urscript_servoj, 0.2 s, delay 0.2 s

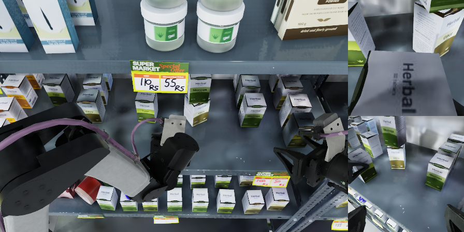R joints -2 32 16 -9 -35 -13, 244 -223 182, 77 54 -35, 56 -82 -4, 78. L joints -53 111 41 36 -41 -23, 341 39 67, 90 -10 -42, -12 -99 -2, 54. Camera -82 34 672, 63 1 -77, 1 -100 0
servoj([-0.0402, 0.5593, 0.2775, -0.1512, -0.6094, -0.2193]) # right
rq_move(33) # right
servoj([-0.9282, 1.9337, 0.7187, 0.6222, -0.7233, -0.4014]) # left
rq_move(100) # left

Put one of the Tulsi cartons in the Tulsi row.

servoj([-0.0407, 0.5372, 0.2714, -0.1292, -0.6159, -0.2301]) # right
rq_move(31) # right
servoj([-0.9228, 1.8080, 0.7475, 0.5052, -0.7110, -0.3921]) # left
rq_move(129) # left
